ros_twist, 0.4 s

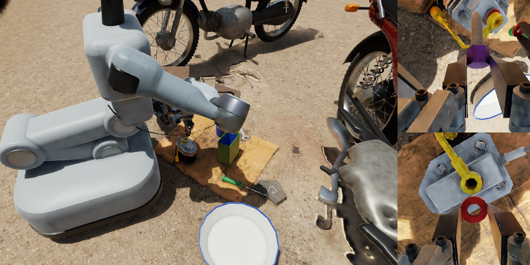R 237 1 194, -5 5 -100, 0 100 5, 24. L 148 72 241, 29 -53 -80, 86 -21 46, 19. Camera -20 -871 1109, 24 66 -71, 94 -35 0

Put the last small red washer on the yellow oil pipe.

right_twist: {linear: {x: -0.009, y: 0.002, z: -0.010}, angular: {x: 0.00, y: 0.00, z: 0.00}}
right_gripper: {position: 0.000}
left_twist: {linear: {x: 0.000, y: 0.000, z: 0.000}, angular: {x: 0.00, y: 0.00, z: 0.00}}
left_gripper: {position: 0.000}
